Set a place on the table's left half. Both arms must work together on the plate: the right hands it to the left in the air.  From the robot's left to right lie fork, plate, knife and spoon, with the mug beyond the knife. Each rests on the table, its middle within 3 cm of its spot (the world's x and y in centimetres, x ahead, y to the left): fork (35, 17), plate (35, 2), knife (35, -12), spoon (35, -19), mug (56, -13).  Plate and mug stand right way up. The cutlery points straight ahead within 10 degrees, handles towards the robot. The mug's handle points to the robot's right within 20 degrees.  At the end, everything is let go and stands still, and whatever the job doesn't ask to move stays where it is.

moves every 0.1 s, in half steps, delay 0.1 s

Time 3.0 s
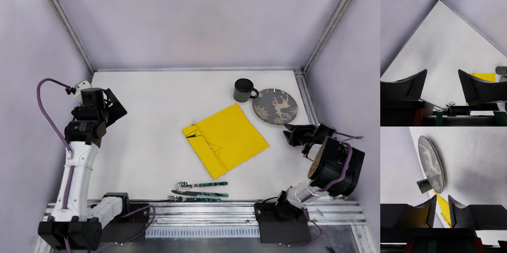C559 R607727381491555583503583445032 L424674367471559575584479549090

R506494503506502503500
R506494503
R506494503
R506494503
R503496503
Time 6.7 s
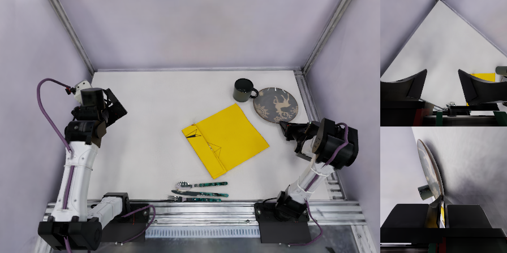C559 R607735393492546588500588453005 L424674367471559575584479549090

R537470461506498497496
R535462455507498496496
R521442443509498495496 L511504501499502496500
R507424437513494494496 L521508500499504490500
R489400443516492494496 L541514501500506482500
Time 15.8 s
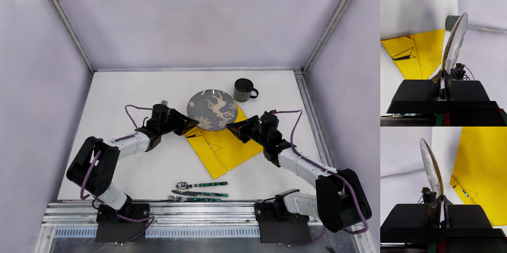C559 R539704374446543572524590465005 L505702377566544561533410528006

L500490506
L501492504
L501492504
L501492504
L501492504
L501492504
R500504497 L501492501
L501494501
R500504497 L501494501
R497502497 L501494501
R497504497 L501494501
R497504497 L500494503
R500502497 L500494503
R500502497 L501494501
R499502496 L501494501
R496502496 L501494501
R497502497497500500540 L500494503
R500502497497500500540 L501494501
R501506499497500497538 L503494500
R511516501499504490506 L507492493502506496495
R511518501498504489500 L509492492502506496495
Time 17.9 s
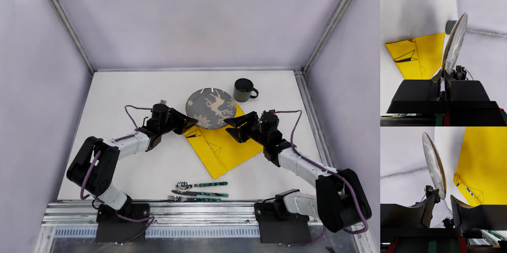C559 R537702374442540571519591464046 L504703379563544564533410529006

R513518502498504489500 L507492493502506496495
R511518501498504489500 L507492493502506496495
R511516501499504490500 L506492495502506496495
R516506488499502493500 L506494495502506496495
R520494477 L504494496
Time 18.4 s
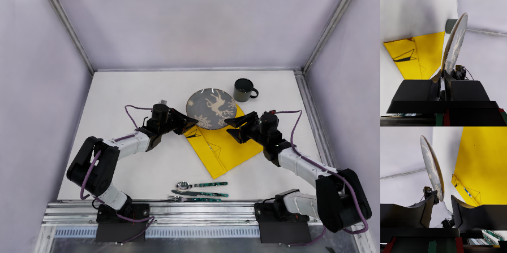C559 R538703374444542571522590463048 L504702378564544563533410529006

R530482459 L503496497
R538478447500498497500
R547498463505494490500 L486506496501498501495
R548526478505490482500 L471510494500496503495
R547554504508482474500 L445518487497492503495
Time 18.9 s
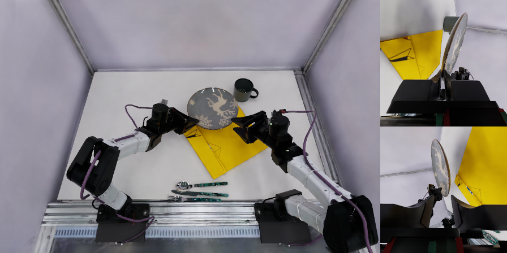C559 R543694370446537576522593470048 L505701378566542562532409527006

R546566518514478468500 L420524480497488503495
R540560523520474468500 L401526477498486504495
R534542526527472470500 L398516474503486503495
R526526523530472473500 L409506477506490503495
R524518524531474475500 L414508473506492503495
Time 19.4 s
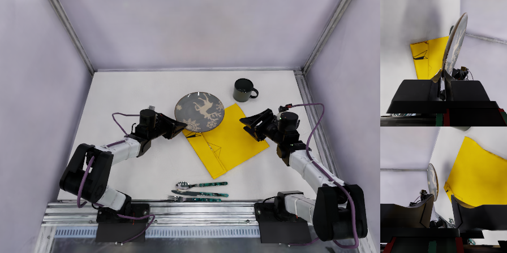C559 R555701376449541575542589480048 L490706376560545566529411534006

R524514527532474476500 L414512470506494503495
R528510531535476476500 L410520466503494503495
R517502525528480483500 L436520468
R518496526531480483500 L439522469501500504495
R518492529532478482500 L438524464500500506495
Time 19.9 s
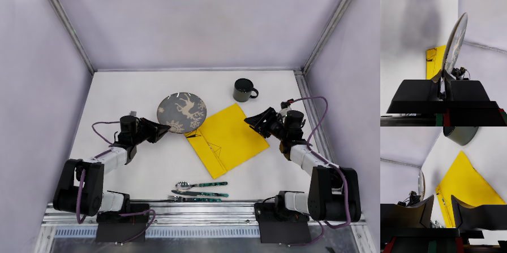C559 R561706381447539575555583495048 L474707375554543573526410534006

R528498537532478479500 L424530458498500504495
R520500528526482484500 L438528464
R518500526528482483500 L440530463496498504495
R518498526529480482500 L443538455493502504495
R528502534532480479500 L430542447491502502495
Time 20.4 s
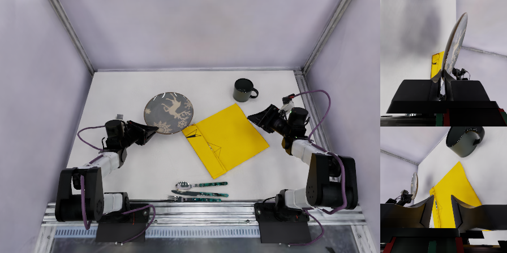C559 R566707386446536576564576510048 L461708374549540577525409532006

R523500528525484486500 L447540453489502502495
R521500527526482484500 L449542452487502501495
R521500527528480483500 L455546447486504499495
R528504534531478477500 L442550439485504498495
R521504524525482483500 L459548446483502496495
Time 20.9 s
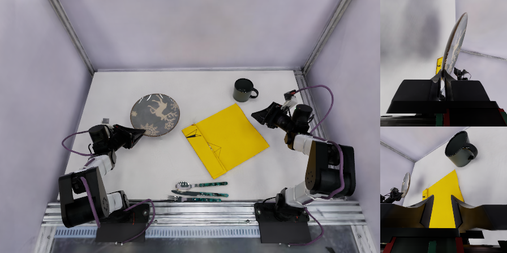C559 R570707392444533576570567522048 L448710372544539581525408531006

R520504522525482483500 L462552443482504495495
R520504522526480482500 L466554442482508492495
R530508530529480479500 L455558435481508488495
R523508522523484484500 L467552446481504488495
R522510521525482483500 L471544450482506486495
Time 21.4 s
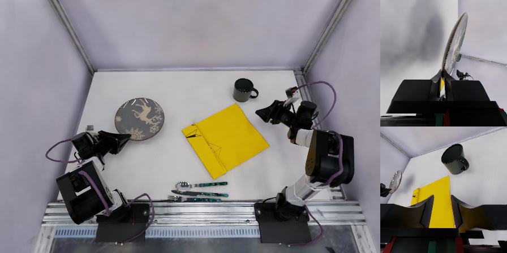C559 R576709398443530576576554535048 L432714369535540584526409533006

R524508524526480482500 L474534453487510485495
R530508530529478479500 L467534454488510484495
R541514536532476473500 L461550454487504482495
R543518539537474469500 L474562453488506481495
R546522545540472467500 L506576456490512477495
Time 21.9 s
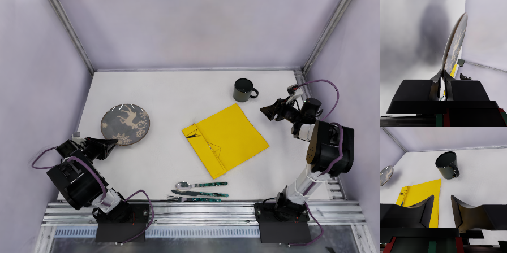C559 R583710405441527576579536549048 L415721366526545585527412539006

R549524545541470465500 L526582460494514476495
R536528546540462469500 L540554469498516477495
R522526545535458473500 L545524473502514479495
R507524529522462483500 L545512470497512481495
R488528516509460492500 L546512467493510480495
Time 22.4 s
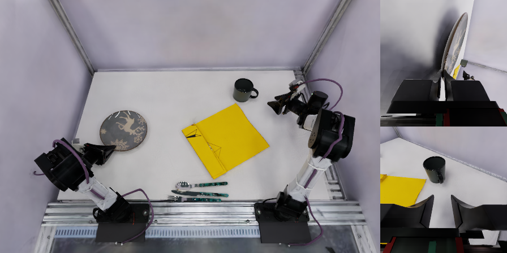C559 R592712417435522573575505566048 L411731365528545585527411538006

R478530506500462500500 L550514463488510475495
R477532505496462504500 L550516463488508475495
R472540496491466508500 L550516463487508474495
R471538483487472509500 L547516466487506474495
R473534482487476512500 L538514471487504477495
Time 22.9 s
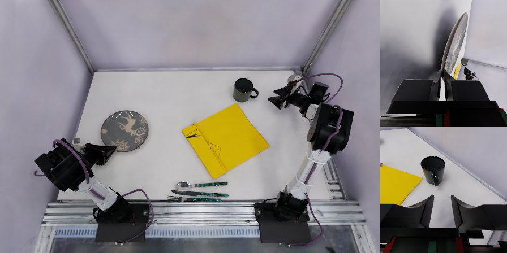C559 R592713424425523563563495577048 L413731363530543585528411535006

R474530483488478511500 L527510479487502480495
R474528489488476511500 L519508485490500482495
R472530490488474511500 L515506489489500485495
R469530490487474512500 L510504493493500490495
R467530481487478512500 L507500496495500494495
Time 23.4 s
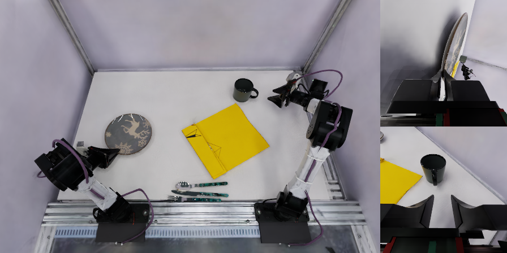C559 R592715427421524556557494582048 L416732360535544583522410539006

R465528473487482515500 L501498499
R468524470487486515500 L499498501
R472520472489488515500
R474518475489490515500 L497498503
R474518477489490515500 L496498504
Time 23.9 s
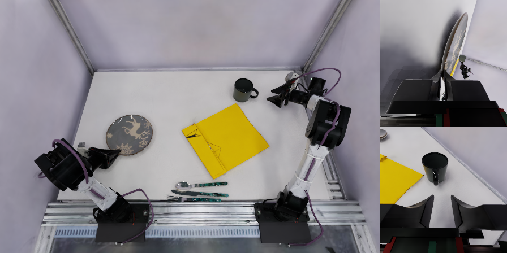C559 R591716427419525553553495585048 L417733360536545582520410540006

R477518478489490512500 L496498504
R480518481489494512500 L496498504
R488512487493496507500 L496500504
R496504493 L497500503
L497500503
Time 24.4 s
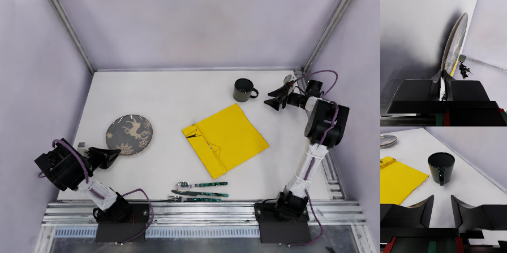C559 R588719424415522548549502587048 L417732360536545582519410540006

L497500503
L497500503
L497500503
L496500501
L494500503
L494500503
L497500503
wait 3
R491500508 L496500501501498501515
R480504513 L496500501501498501515
R461508522 L499500501501498501513
R443512530 L500504497
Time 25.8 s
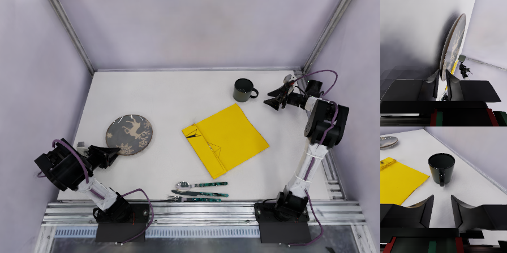C559 R587718424415522547549503587048 L417731361536543583520410538019

R435516535 L498508483
R436518539 L493506471493498498500
R450518537 L485498451493498498500
R463518534500506500500 L479492435493500498500
R482512525500508500500 L489466440484502501500
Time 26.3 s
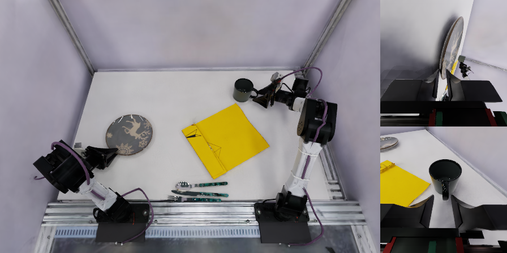C559 R575720429413522545547503588048 L414730358533543584521410538020

R495508518501508499500 L505444449476506503500
R502506514501506499500 L525448462475508499500
R502506511 L524450464467506500500
R501506510 L527464465459502497500
R501506510 L527484467459500494500
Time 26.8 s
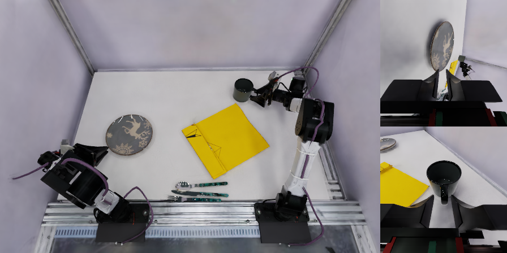C559 R573721431414522546548503588048 L409716354530547583527413540020

R501506507501504499460 L523498471468500494500
R500504506501502499460 L520520471474500492500
R498500504501502499464 L517530474476498489500
R497502500501500499486 L512528478479500492500
R497500500501500499486 L509528481482500495500
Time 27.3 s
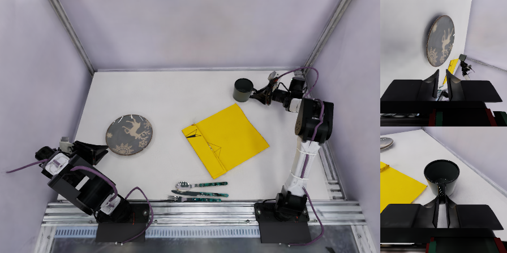C559 R574721432415522548550503587015 L411712353531554578527416547020

R497500500501500499486 L508524485485500495500
R497488500504500499490 L505518490490500498500
R499476501506500497490 L503510494
R499462501509500498490 L501504499
R500452503510500496490
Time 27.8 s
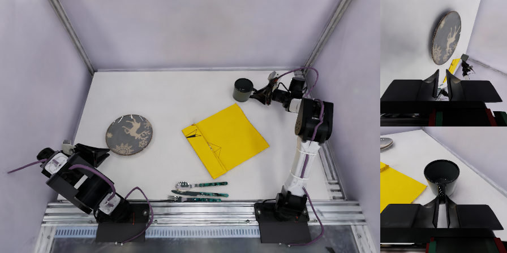C559 R574721432415522548550503587015 L412715351531559574525420554020

R498442504513500496490
R498436504514500495490
R498434504514500495490
R500428506516498497490
R500422506517498495490
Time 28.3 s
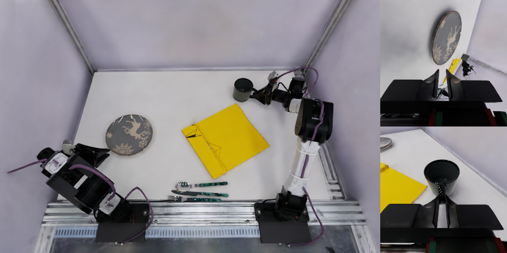C559 R573721432416522549551503586015 L412715351531560574526420554020

R501418504519498497490
R501412504520498495490
R503410506521498497490
R503410506521496497490
R503410506521496497490
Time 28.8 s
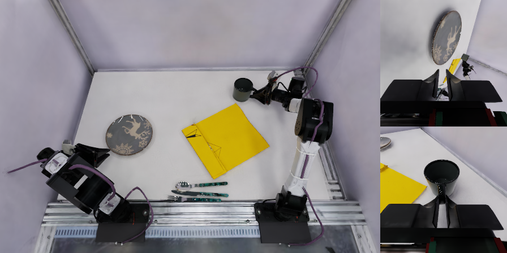C559 R573721432416523549551503586015 L412715351531560574526420554020

R501412504521496497490
R501412504521496497490
R501412504521496497490
R501412504521496497490
R501416504521494497490
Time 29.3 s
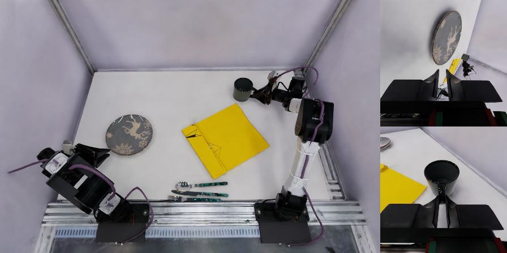C559 R573720432416523550552502586015 L412715351531560574526420554020

R501430504517494498490
R500454503513496499490
R500472503508496500490
R501486501506496500490
R501490501506496500490
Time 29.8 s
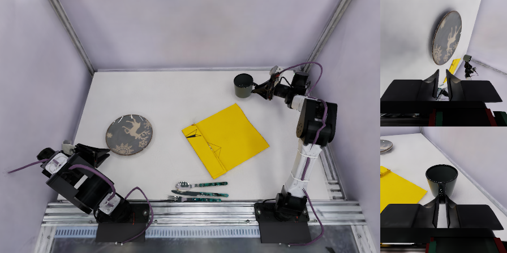C559 R573711432416521550551496586015 L412715351531560574526420554020

R501492504
R501492504
R501496504
hold
R501504501
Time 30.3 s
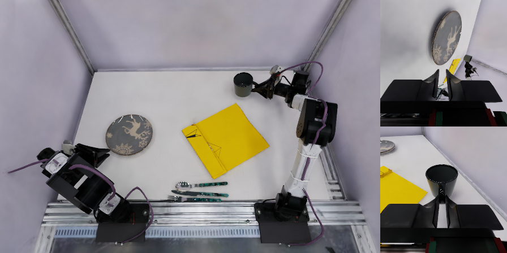C559 R573710432415520549549494587015 L412715351531560574526420554020

R501504501
R501504501
R501504501
R500504500
hold
R500504500
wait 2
R484504501
R470504500497498500490
R443504500497494500490
R418504499494492500490
R426504499494494500490
R422504500493496501490
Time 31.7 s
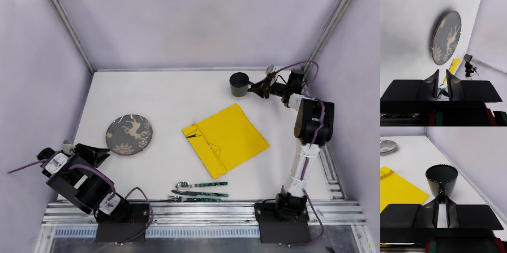C559 R566709432413519546545492589015 L412715351532559574526419553020

R425504503493498501490
R419504506493498501490
R442506507493500501490
R430506506493498501490
R427506509493498501490
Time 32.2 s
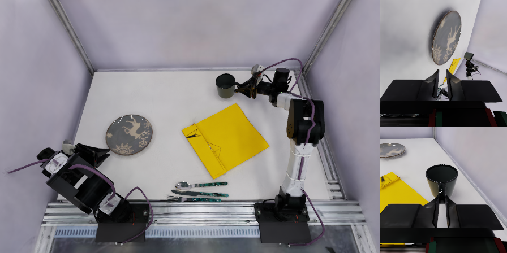C559 R552709431410519540539494592015 L412715351532559574526419553020

R420508513493500498490
R430514512493500498490
R426522510490500498490
R425532509486500499490
R419538511486500499490
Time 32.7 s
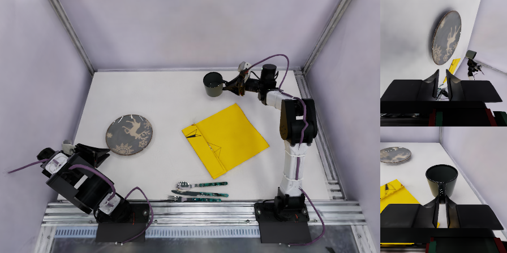C559 R536704431408519533532491594015 L412715351532559574526419553020

R434542511483502499490
R427544506483500499490
R425542509483500499490
R417538513485500498490
R431538511485502498490
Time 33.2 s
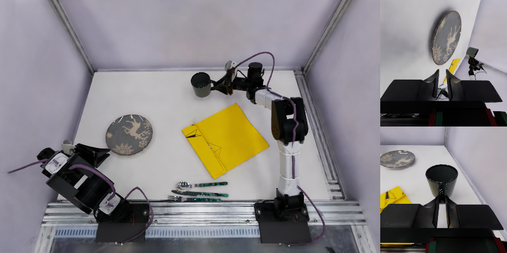C559 R523704431406519528527493596015 L412715351532559574526419553020

R426542505482502498490
R423544505480500496490
R417544510480500496490
R431544511483502496490
R429546505482502495490
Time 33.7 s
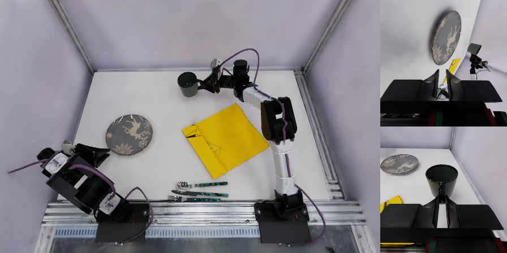C559 R508703432404518522521493597015 L412715351532559574526419553020

R425546503482502495490
R415544510482500495490
R430544509483502496490
R426550505482502495490
R423556502481500493490
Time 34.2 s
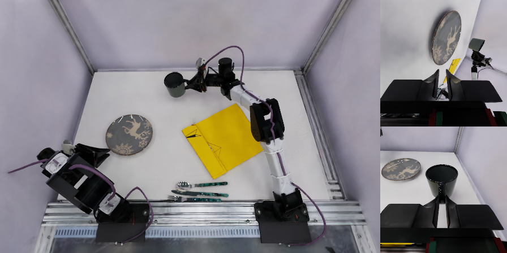C559 R491703432403518515514494599015 L412715351532559574526419553020

R425554509482502495490
R433568507483502493490
R448582502481504493490
R462588502482506492490
R480578507483508493490
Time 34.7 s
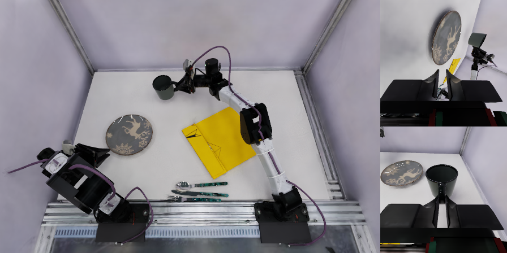C559 R478707432402519509509496600015 L412715351532559574526419553020

R490570509486510494490
R495560510488510495490
R497552511492510497490
R495552510493508498490
R495554510493508498490
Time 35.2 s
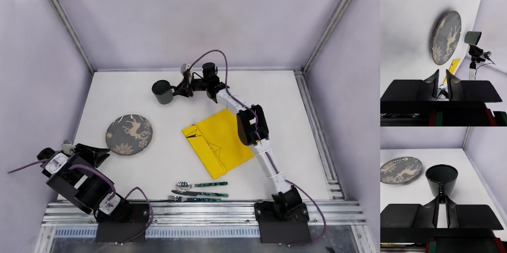C559 R476713432403521509509500600015 L412715351532559574526419553020

R495558510493508498490
R495558510494508497490
R495552510496508498490
R495542510496508498490
R494538508496508498490
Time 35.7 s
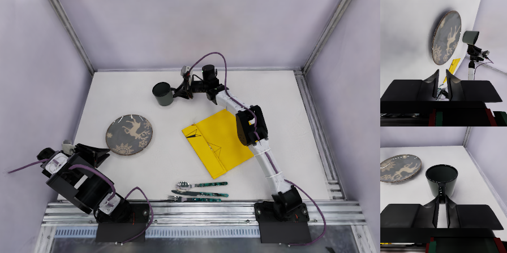C559 R476717432403521509509501600015 L412715351532559574526419553020

R494538508496508498490
R494538508496508498490
R495540510496508498490
R495538507494508497490
R497534503493506495490
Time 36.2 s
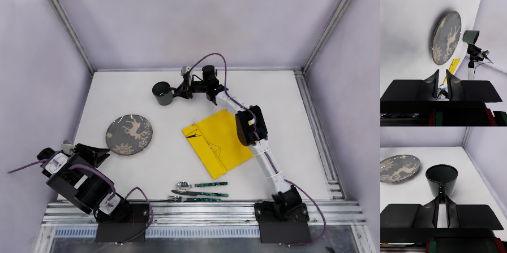C559 R476717432403520510510500599015 L412715351532559574526419553020

R499534501492506494490
R501532499492504494490
R503532497492504494490
R504530496490502495490
R504530496490502495490
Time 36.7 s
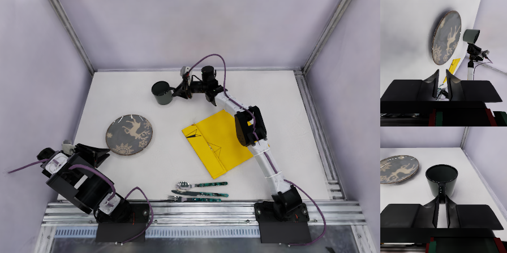C559 R475717433403519511511499599015 L412715351532559574526419553020

R504530496492502494490
R504530496492502494490
R504528496493502495490
R504528496493502495490
R504528496493502495490
R504528496493500495490
R504526496493500495490
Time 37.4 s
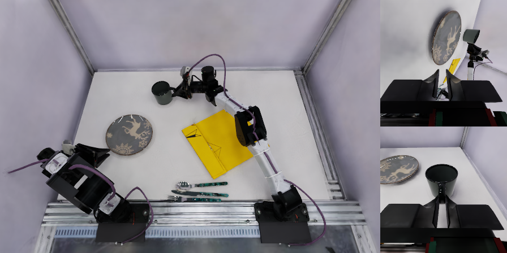C559 R475718433403520512512499599015 L412715351532559574526419553020

R500508494
R500494494
R499496493
R500496494
R500496494
R499496496
R499496496
R499494496
R500494497
R500494497
R500494497
R500494497500498503526
R500494497499498501526
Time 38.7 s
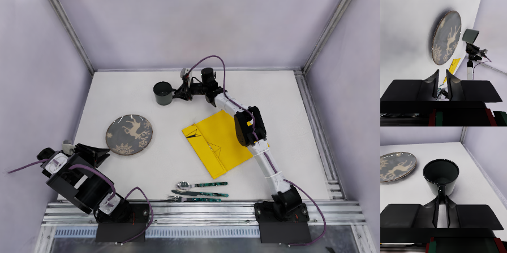C559 R476722433403522513514502599016 L412715351532559574526419553020

R499494499499498501524
R497482506506500503500
R497470511511502506500
R495464512511502506500
R495466512511502506500
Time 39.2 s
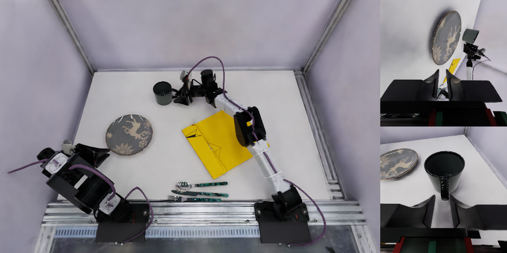C559 R476726431404525510512507599040 L412715351532559574526419553020

R507458510511502506500
R518450508511502506500
R538434503514502506500
R557408500514500506500
R572370481522500507500
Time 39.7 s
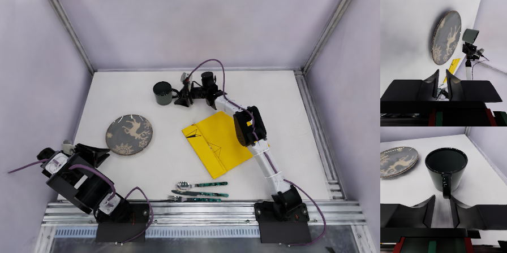C559 R477728430404525510512507599040 L412715351532559574526419553020

R563364495526500508500
R569364475528500507500
R549394459524500503500
R542442424513498494500
R531460415510498491500
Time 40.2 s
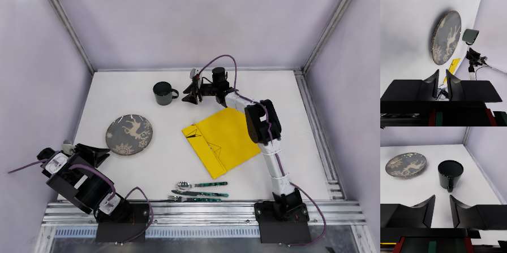C559 R488713423403523511511501599040 L412715351532559574526419553020

R520464442510500493500
R517466441510502493500
R512468435510502491500
R514476414508502488500
R509468435509502489500
